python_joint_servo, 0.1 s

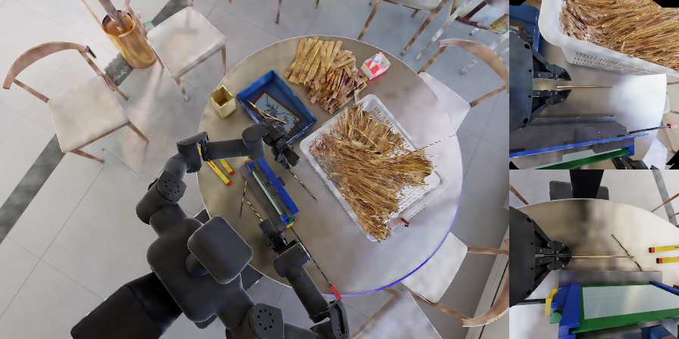R joints -45 -52 86 -135 -35 68 11, 231 -84 47, 1 30 -95, 100 -4 0, 5. L joints -33 30 -39 -93 -24 32 -75, 498 108 121, 12 -46 -88, -99 -2 -12, 23. Camera 182 -24 1450, 13 16 -98, 78 -62 0
right.servo_j([-0.793, -0.909, 1.495, -2.353, -0.611, 1.188, 0.183])
right.gripper.move(0.005)
left.servo_j([-0.578, 0.519, -0.679, -1.617, -0.419, 0.562, -1.300])
left.gripper.move(0.023)

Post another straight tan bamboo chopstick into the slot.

right.gripper.move(0.000)
left.servo_j([-0.604, 0.398, -0.738, -1.444, -0.492, 0.528, -1.242])
left.gripper.move(0.024)
